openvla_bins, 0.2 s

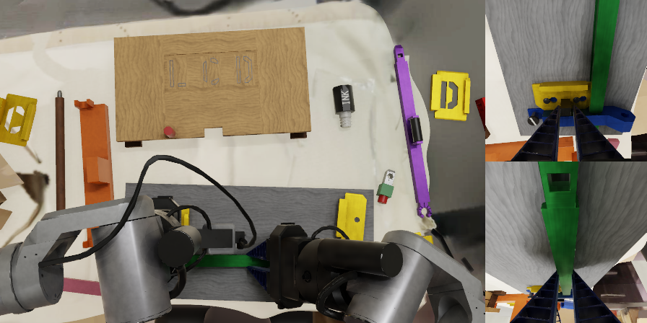R 16 166 725, -49 9 87, 1 100 -9, 19. L -121 123 718, 2 10 99, 0 99 -10, 20. Camera 749, 3 -10 -100

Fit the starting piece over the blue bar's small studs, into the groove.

128 128 128 128 128 128 0 128 128 127 129 128 128 71
